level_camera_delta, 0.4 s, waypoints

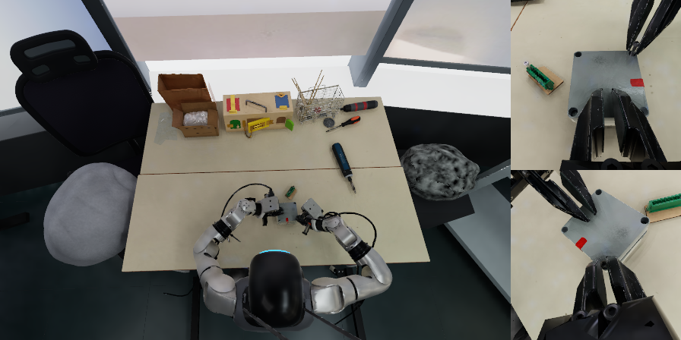R 157 965 233, -61 71 34, 49 1 87, 6. L 94 971 262, 85 52 5, 7 -1 -100, 9. Camera 1040, -1 91 41, 100 1 0

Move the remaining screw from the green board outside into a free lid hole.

R500502499500500500515 L500500500500500500499
